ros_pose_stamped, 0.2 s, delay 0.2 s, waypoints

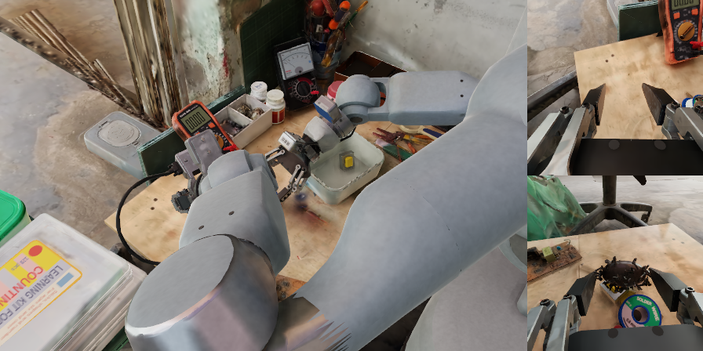R 435 113 75, 24 86 -45, 97 -24 6, 68. L 502 247 151, 65 -18 -74, -27 -96 0, 46. Camera 17 611 864, 42 -52 -75, -78 -62 -1
right_pose: {position: {x: 0.4346, y: 0.1135, z: 0.0754}, orientation: {x: -0.662, y: -0.537, z: -0.427, w: 0.300}}
right_gripper: {position: 0.0681}
left_pose: {position: {x: 0.5020, y: 0.2469, z: 0.1514}, orientation: {x: 0.924, y: -0.127, z: 0.356, w: 0.049}}
left_gripper: {position: 0.0464}

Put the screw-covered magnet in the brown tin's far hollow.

right_pose: {position: {x: 0.4320, y: 0.1018, z: 0.0945}, orientation: {x: -0.660, y: -0.538, z: -0.429, w: 0.302}}
right_gripper: {position: 0.0274}
left_pose: {position: {x: 0.5018, y: 0.2468, z: 0.1508}, orientation: {x: 0.924, y: -0.127, z: 0.357, w: 0.048}}
left_gripper: {position: 0.0474}
